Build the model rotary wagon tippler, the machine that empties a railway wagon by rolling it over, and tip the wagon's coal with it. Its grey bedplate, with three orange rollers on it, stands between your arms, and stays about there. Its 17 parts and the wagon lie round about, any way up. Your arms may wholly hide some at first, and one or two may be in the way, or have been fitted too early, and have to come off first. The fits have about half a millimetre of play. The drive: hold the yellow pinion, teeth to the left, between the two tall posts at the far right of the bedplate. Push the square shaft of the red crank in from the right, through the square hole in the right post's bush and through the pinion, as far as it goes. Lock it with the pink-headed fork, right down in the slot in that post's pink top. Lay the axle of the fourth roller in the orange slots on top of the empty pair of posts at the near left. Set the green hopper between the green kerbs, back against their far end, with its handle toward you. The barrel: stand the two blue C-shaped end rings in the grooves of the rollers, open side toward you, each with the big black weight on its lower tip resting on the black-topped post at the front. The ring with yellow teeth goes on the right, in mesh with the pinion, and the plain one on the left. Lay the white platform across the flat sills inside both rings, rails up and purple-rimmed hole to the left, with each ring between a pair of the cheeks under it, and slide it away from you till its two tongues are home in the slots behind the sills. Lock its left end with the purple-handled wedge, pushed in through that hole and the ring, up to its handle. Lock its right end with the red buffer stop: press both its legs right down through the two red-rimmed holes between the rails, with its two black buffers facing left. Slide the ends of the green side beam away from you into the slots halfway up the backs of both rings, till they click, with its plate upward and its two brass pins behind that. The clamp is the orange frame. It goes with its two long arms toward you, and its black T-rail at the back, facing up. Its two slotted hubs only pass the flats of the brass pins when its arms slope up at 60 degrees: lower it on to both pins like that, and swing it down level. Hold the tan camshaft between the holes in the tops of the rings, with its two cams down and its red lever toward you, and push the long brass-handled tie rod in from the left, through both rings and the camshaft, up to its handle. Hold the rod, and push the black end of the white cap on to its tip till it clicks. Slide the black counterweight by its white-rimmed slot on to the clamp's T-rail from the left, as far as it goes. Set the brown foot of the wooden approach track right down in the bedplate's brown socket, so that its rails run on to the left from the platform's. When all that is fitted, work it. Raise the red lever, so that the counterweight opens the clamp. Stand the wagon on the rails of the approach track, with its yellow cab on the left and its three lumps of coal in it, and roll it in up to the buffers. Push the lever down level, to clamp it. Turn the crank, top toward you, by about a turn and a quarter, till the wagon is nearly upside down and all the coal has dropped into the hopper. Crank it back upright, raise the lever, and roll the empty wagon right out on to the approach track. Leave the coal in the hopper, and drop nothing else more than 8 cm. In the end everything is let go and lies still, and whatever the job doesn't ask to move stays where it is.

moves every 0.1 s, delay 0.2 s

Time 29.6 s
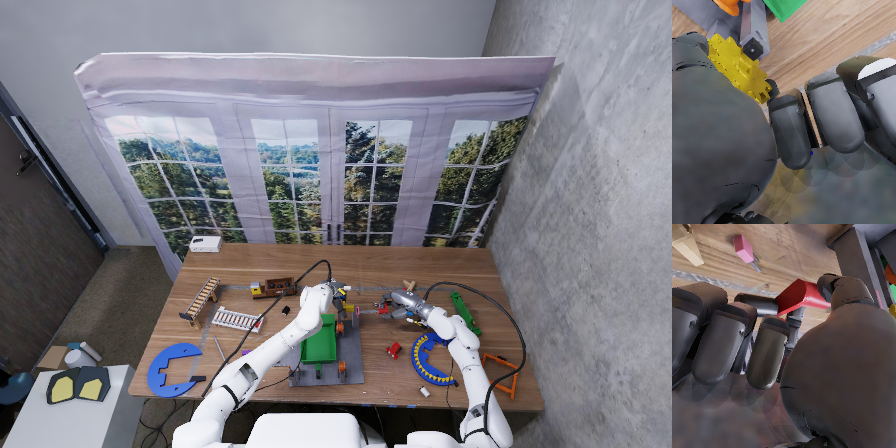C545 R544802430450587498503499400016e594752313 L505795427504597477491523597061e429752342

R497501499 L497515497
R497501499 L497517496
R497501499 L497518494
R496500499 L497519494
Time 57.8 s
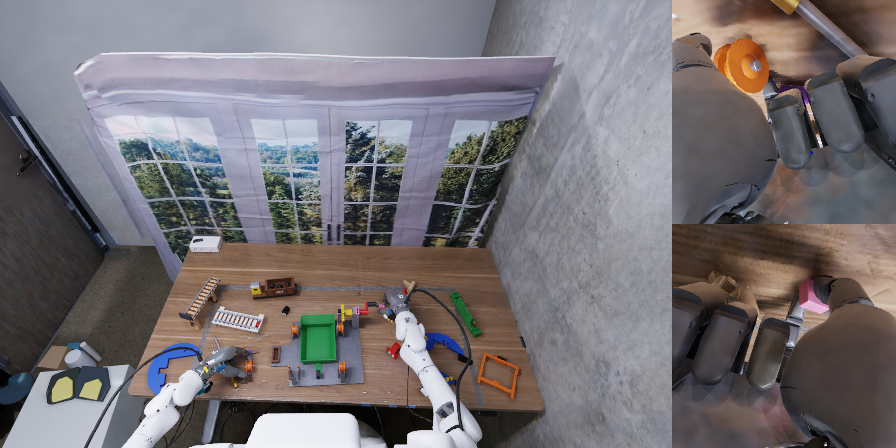C545 R547826449477596513451500413009e579761317 L419824384554583489479526594057e374742271

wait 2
L496493501
L492486501
L491481502
L492480501
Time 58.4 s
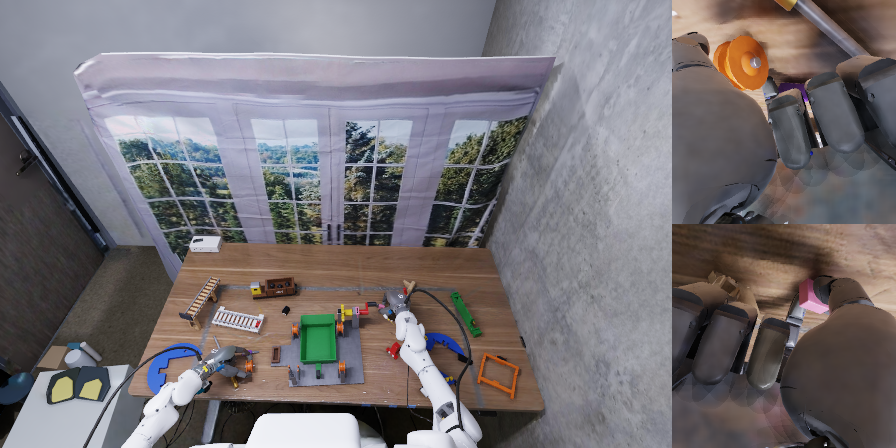C545 R547826449477596513451500413009e579761317 L418822384554583489479525594059e374741271

L494480500
L494480500
L496488500
L498496500
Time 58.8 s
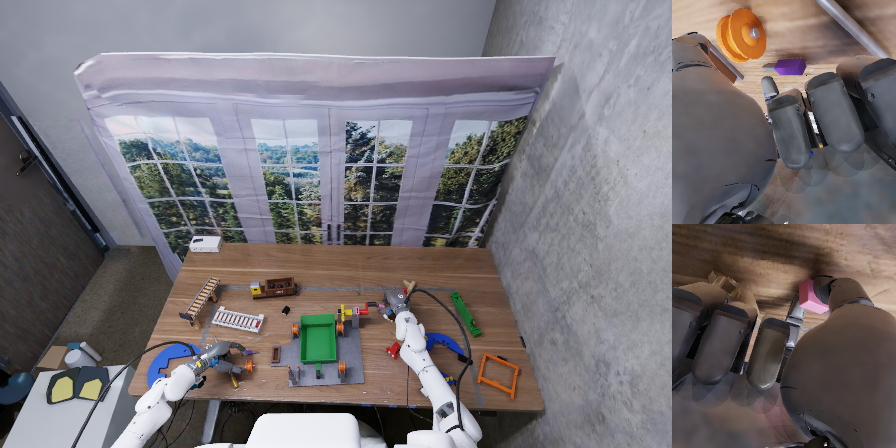C545 R547826449477596513451500413009e579761317 L415814384554583489479525594059e372737269

hold
hold
L503510499499501500500
L505518501499502500500
L505518502500503500500
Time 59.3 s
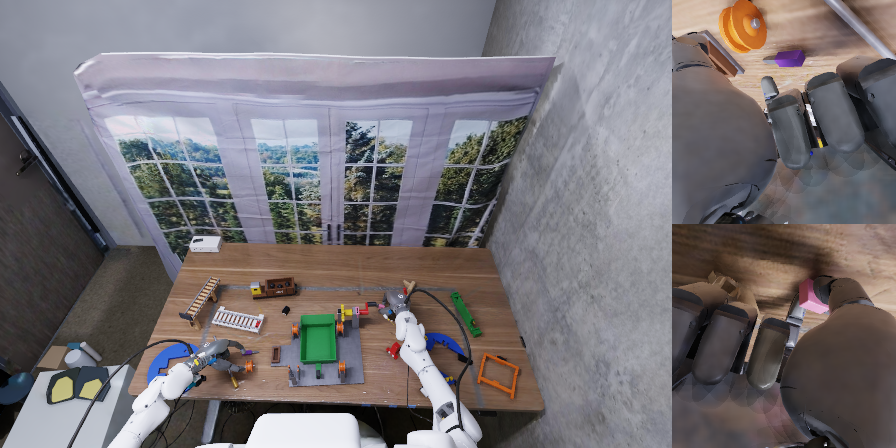C545 R547826449477596513451500413009e579761317 L415813385554583489479525595059e371737269

L504514502
L504511501
L505510500
L505507500
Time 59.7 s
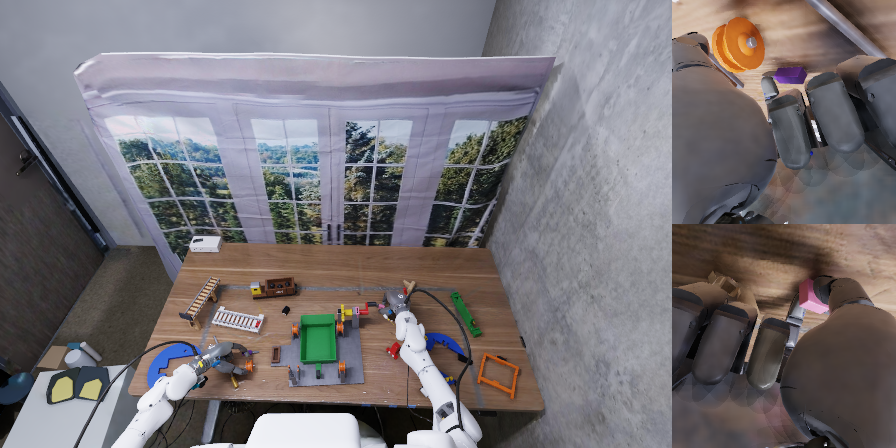C545 R547826449477596513451500413009e579761317 L416819385554583487482526595059e372739272

L504506501
L504506501
L504506500
L504505500
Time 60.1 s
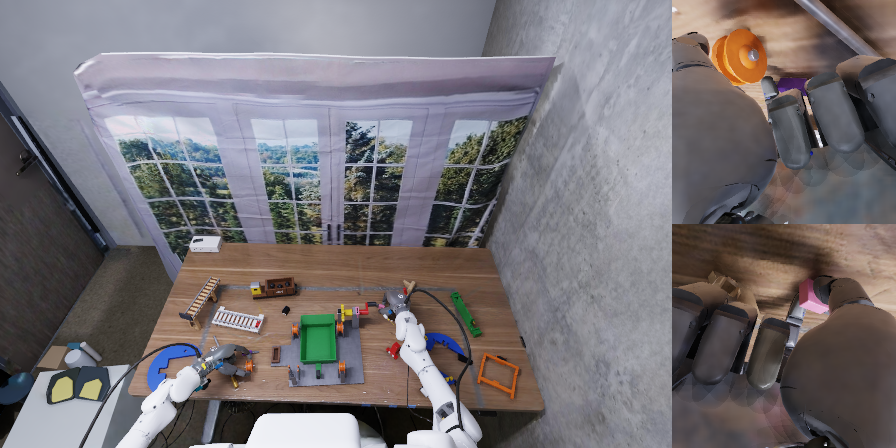C545 R547826449477596513451500413009e579761317 L418822384554583487482526595059e373741273

L502503501500501500460
L500501501500501500460
L500500501500500500468
L500500501500500500471
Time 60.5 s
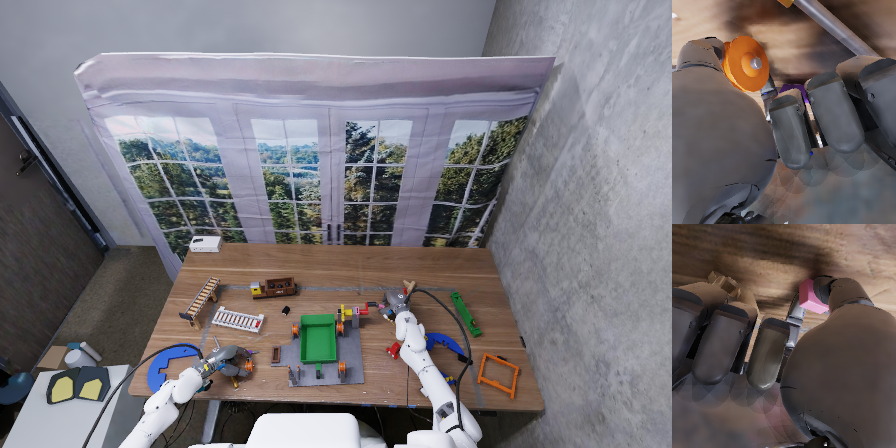C545 R547826449477596513451500413009e579761317 L419824384554583487483526595034e374742273

L500500501500500500471
L500500500500500500471
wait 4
L500500500500500500532
L500500500500500500532
L500500500500500500525
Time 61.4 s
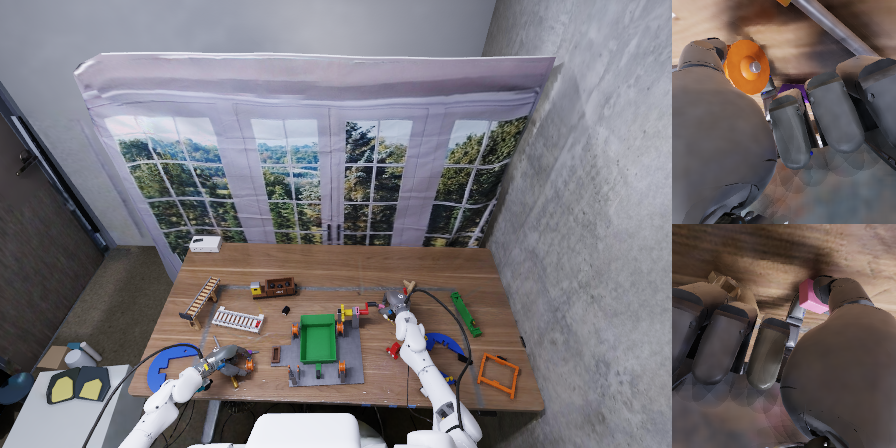C545 R547826449477596513451500413009e579761317 L419824384554583487483526595033e374742273

L499502499500500500505
hold
hold
hold
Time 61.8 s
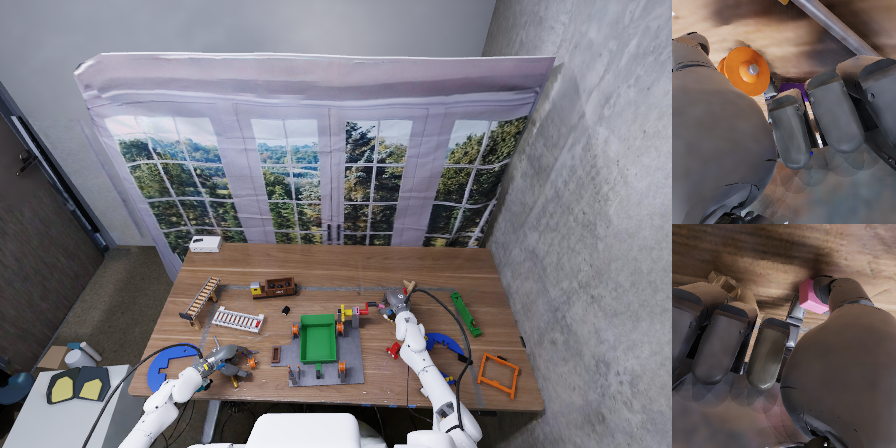C545 R547826449477596513451500413009e579761317 L419824384554583487483526595059e374742273

L497493501
L492486502
L491479503
L493477503
L494478503
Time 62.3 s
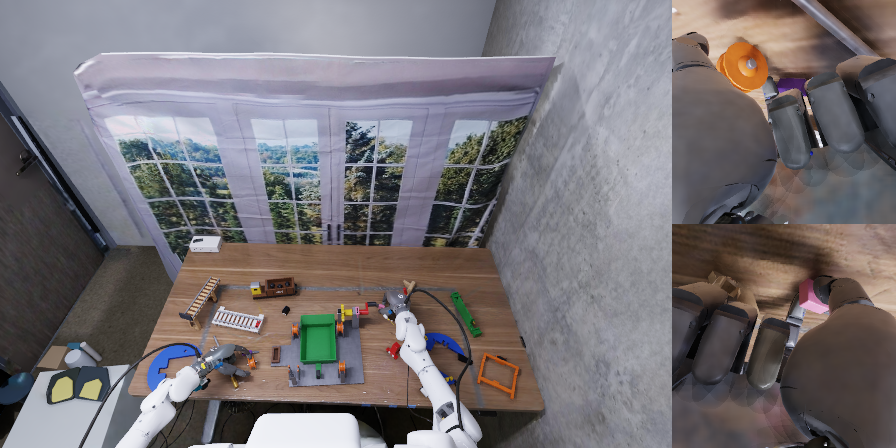C545 R547826449477596513451500413009e579761317 L417821384554583487483526595059e373740273

L493479502
L496487502
L498495501
hold
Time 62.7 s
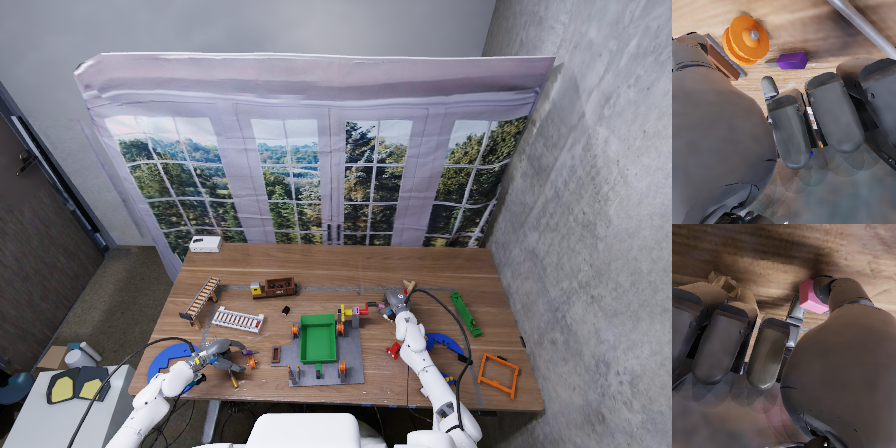C545 R547826449477596513451500413009e579761317 L415813385554583487483526595059e371737271

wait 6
L502503500506497502500
L504506500512494504500
L507509497514494504500
L507509498514494504500
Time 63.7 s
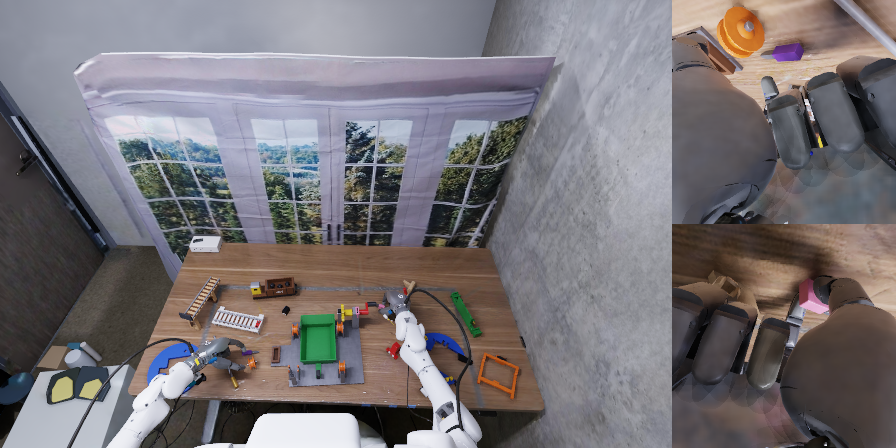C545 R547826449477596513451500413009e579761317 L415813386552585494480519596059e372737269

L507509498514494503500
L507510496514494503500
L507510496514493504500
L508511497514493504500
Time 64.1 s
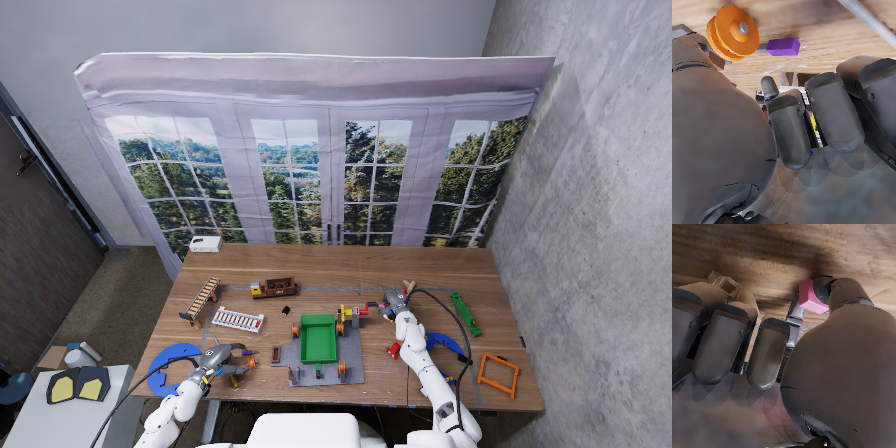C545 R547826449477596513451500413009e579761317 L416816386546587517470497595059e377742261

L509511499511495502500
L507512500508497501500
L504508503506498502500
L504508503
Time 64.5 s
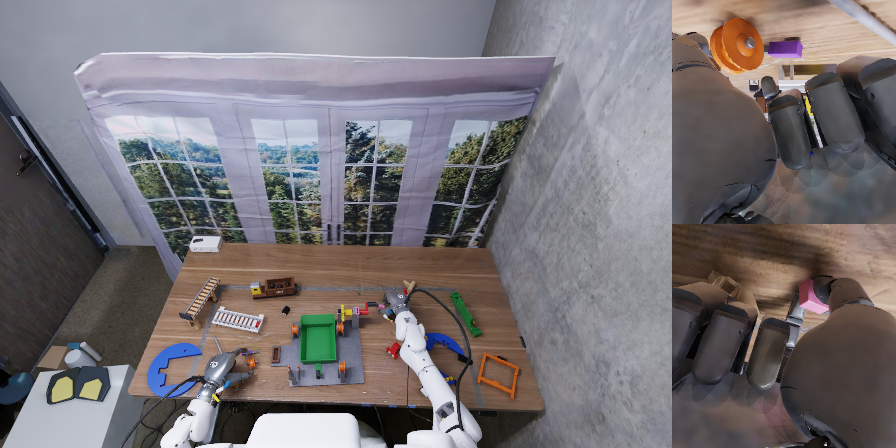C545 R547826449477596513451500413009e579761317 L419820386539584536463478591059e383748256

L504506504
L503506504
L503506504
L502505503
